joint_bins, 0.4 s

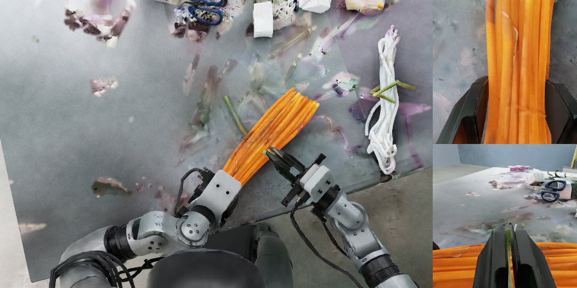R joints -10 -50 33 -1 41 -32 26, 260 -91 99, 63 77 -1, 77 -63 -1, 3. L joints -31 32 -51 -36 -75 51 63, 201 -10 22, 56 -37 -74, -56 -83 -1, 42. Camera 148 3 853, 16 1 -99, 4 -100 0

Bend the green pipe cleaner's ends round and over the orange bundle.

103 77 132 58 150 230 83 0 128 128 128 128 128 128 128 0
